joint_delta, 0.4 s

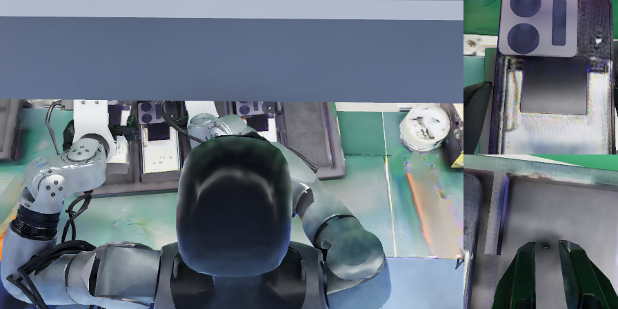R joints -80 12 50 62 77 32 -38, 346 85 25, 55 12 -83, 23 -97 1, 14. L joints -13 58 23 -33 -109 66 57, 277 231 162, 74 2 -67, 3 -100 0, 77. Camera -97 8 1044, 34 1 -94, 4 -100 0

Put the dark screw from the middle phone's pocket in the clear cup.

R504497504493498501502486 L500500500500500500500490
